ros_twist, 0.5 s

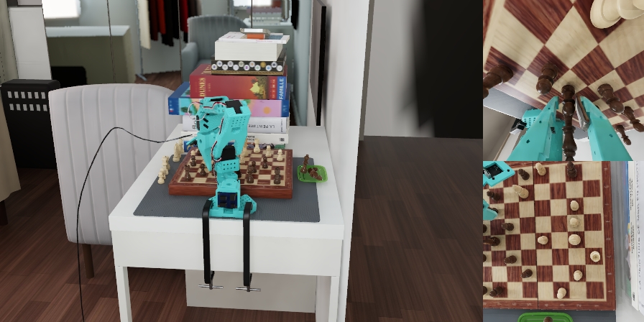R 117 53 52, 1 0 -100, 73 -68 1, 11. Camera -1045 -149 492, 93 11 -34, 12 -99 -1

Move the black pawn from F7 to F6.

twist: {linear: {x: 0.047, y: -0.001, z: 0.016}, angular: {x: 0.00, y: 0.00, z: -0.15}}
gripper: {position: 0.000}
